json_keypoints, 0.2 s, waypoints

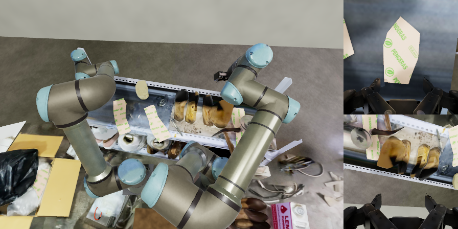R 383 -234 922, 43 1 -90, -3 100 0, 88. L 580 522 576, 0 0 -100, 12 99 0, 87. Camera -174 44 1605, 48 -2 -88, -1 -100 2
{"right": {"points": [331.1, -235.9, 1029.9, 384.5, -288.2, 921.6, 381.0, -180.7, 921.4]}, "left": {"points": [579.5, 521.8, 695.8, 585.9, 575.0, 575.8, 573.3, 468.8, 575.8]}}

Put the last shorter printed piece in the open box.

{"right": {"points": [331.0, -236.1, 1029.9, 384.3, -288.5, 921.7, 380.9, -180.9, 921.4]}, "left": {"points": [579.9, 520.9, 670.8, 586.2, 574.3, 550.8, 573.4, 467.5, 550.8]}}
